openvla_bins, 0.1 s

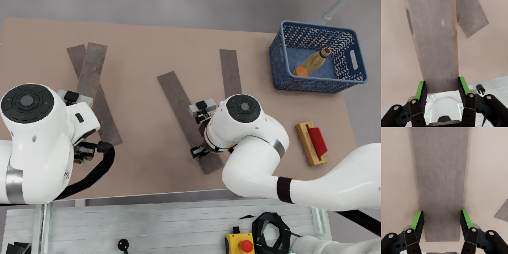R 50 79 894, -18 34 92, 87 -37 31, 64. L -307 74 720, -20 31 93, 97 16 16, 56. Camera 857, 20 -31 -93

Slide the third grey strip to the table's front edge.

138 135 128 131 123 111 71 128 128 128 128 128 128 49
